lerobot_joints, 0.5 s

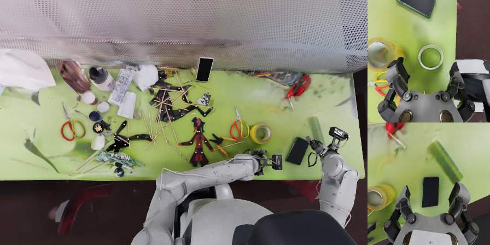R joints -112 -53 126 -116 -47 19 66, 322 -542 131, 51 -27 -82, -46 -89 0, 104. L joints 52 -99 -13 -78 67 -14 -48, 224 -279 72, 4 -68 -74, -100 0 -5, 106. Camera 294 195 1110, 13 -7 -99, -1 -100 7
{"right_j1.pos": -112.4, "right_j2.pos": -53.2, "right_j3.pos": 125.6, "right_j4.pos": -116.4, "right_j5.pos": -47.3, "right_j6.pos": 19.1, "right_j7.pos": 65.5, "right_grip.pos": 86, "left_j1.pos": 51.8, "left_j2.pos": -98.6, "left_j3.pos": -13.3, "left_j4.pos": -78.2, "left_j5.pos": 66.7, "left_j6.pos": -13.9, "left_j7.pos": -48.1, "left_grip.pos": 88}

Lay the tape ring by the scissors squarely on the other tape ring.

{"right_j1.pos": -112.4, "right_j2.pos": -53.2, "right_j3.pos": 125.6, "right_j4.pos": -116.4, "right_j5.pos": -47.3, "right_j6.pos": 19.1, "right_j7.pos": 65.5, "right_grip.pos": 86, "left_j1.pos": 49.5, "left_j2.pos": -84.0, "left_j3.pos": -21.2, "left_j4.pos": -99.1, "left_j5.pos": 57.8, "left_j6.pos": -17.2, "left_j7.pos": -58.6, "left_grip.pos": 88}
